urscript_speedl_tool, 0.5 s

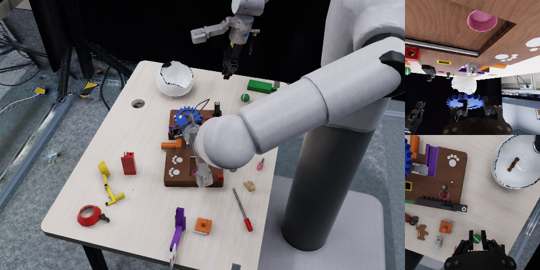R 78 840 1085, -22 98 -1, -19 -4 98, 16. L -55 875 872, -23 57 79, -94 7 -33, 32. Camera 984, 0 72 69, 100 0 0

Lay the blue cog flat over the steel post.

speedl(in_tool([0.000, -0.001, 0.000, 0.00, 0.00, 0.00]), a=5) # right
rq_move(202) # right
speedl(in_tool([-0.009, -0.046, 0.076, 0.38, 0.34, 0.46]), a=5) # left
rq_move(255) # left
